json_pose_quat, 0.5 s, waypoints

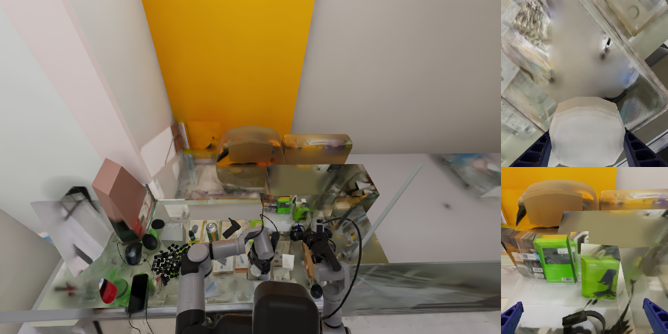R 536 -222 240, 94 13 -31, 13 -99 -1, 103. L 357 28 89, 0 0 -100, -64 -77 0, 60. Camera -43 59 1227, 70 3 -71, 6 -100 2
{"right": {"position": [0.536, -0.222, 0.240], "rotation": [0.044, -0.808, -0.051, -0.586], "gripper": 0.103}, "left": {"position": [0.357, 0.028, 0.089], "rotation": [0.000, -0.941, 0.340, 0.001], "gripper": 0.060}}

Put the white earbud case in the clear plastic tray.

{"left": {"position": [0.363, 0.017, 0.088], "rotation": [0.000, -0.946, 0.324, -0.002], "gripper": 0.040}}
